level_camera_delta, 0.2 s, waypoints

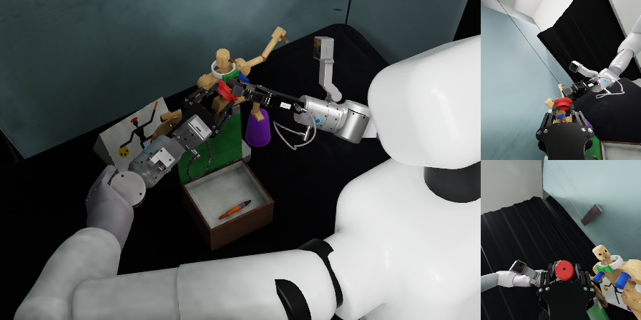R -4 801 809, -92 -38 0, -21 52 83, 60. L -34 812 788, 61 -7 79, 68 55 -48, 37. Camera 1118, 1 79 62, 100 -1 0

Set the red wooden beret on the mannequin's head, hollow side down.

R495500498500500499501 L500500500500500500490
